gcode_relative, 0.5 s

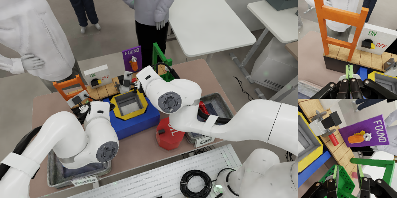R 544 -83 315, 78 2 -62, 60 -33 73, 41. L 494 193 295, 84 21 -50, 36 -91 22, 0. Camera 53 45 988, 48 -15 -86, -29 -96 0

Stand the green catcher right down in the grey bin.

T1 G91 G1 X-35.6 Y-68.1 Z70.5 A28.5 B2.5 C-23.6 S42.7
T2 G91 G1 X0.0 Y0.0 Z0.0 A0.0 B0.0 C0.0 S0.2
